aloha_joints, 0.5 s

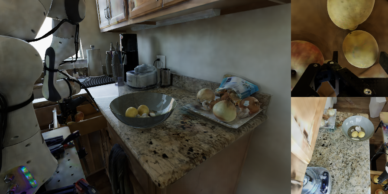R joints 42 42 20 -130 -57 167 -21, 147 459 -126, -2 5 -100, -72 -70 -2, 72. Camera 112 -474 348, 52 77 -36, 82 -57 -3
[0.731, 0.732, 0.348, -2.272, -0.998, 2.922, -0.374, 0.82]

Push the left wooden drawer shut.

[0.984, 0.370, 0.372, -2.368, -0.975, 2.639, 0.222, 0.76]
